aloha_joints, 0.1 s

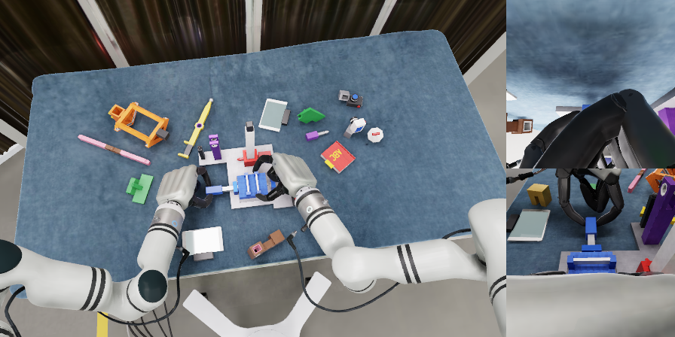R joints 40 -107 20 -99 -35 68 -36, 380 -35 43, 2 87 -50, 100 -3 0, 53, tips -21 91 118, -35 134 137, -30 86 77, -42 86 60, -61 81 54. L joints -56 -101 -6 -97 22 72 27, 383 79 21, -1 -72 -70, 100 0 -2, 16, tips 8 95 108, 32 111 139, 31 83 84, 45 84 67, 61 81 58. Camera 147 10 760, 35 -5 -93, -14 -99 0
[-0.982, -1.755, -0.110, -1.699, 0.381, 1.262, 0.465, 0.15, 0.008, 0.095, 0.108, 0.032, 0.111, 0.139, 0.031, 0.083, 0.084, 0.045, 0.084, 0.067, 0.061, 0.081, 0.058, 0.692, -1.864, 0.350, -1.730, -0.613, 1.183, -0.627, 0.51, -0.021, 0.091, 0.118, -0.035, 0.134, 0.137, -0.030, 0.086, 0.077, -0.042, 0.086, 0.060, -0.061, 0.081, 0.054]

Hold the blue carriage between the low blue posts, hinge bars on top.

[-0.992, -1.770, -0.118, -1.692, 0.373, 1.266, 0.471, 0.00, 0.008, 0.095, 0.108, 0.032, 0.111, 0.138, 0.031, 0.083, 0.084, 0.045, 0.084, 0.067, 0.061, 0.081, 0.058, 0.692, -1.864, 0.350, -1.730, -0.613, 1.183, -0.627, 0.03, -0.021, 0.090, 0.118, -0.035, 0.133, 0.137, -0.030, 0.086, 0.077, -0.042, 0.086, 0.060, -0.061, 0.081, 0.054]
